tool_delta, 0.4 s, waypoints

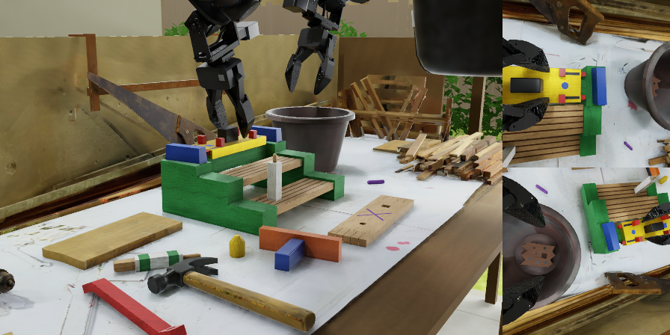R 131 153 1431, -26 94 -22, -65 0 76, 81. L -35 212 1198, 20 94 29, 81 1 -59, 44. Camera 351, 0 23 97, 100 0 0

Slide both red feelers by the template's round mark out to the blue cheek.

R500500500500500500502 L518504504504516489501
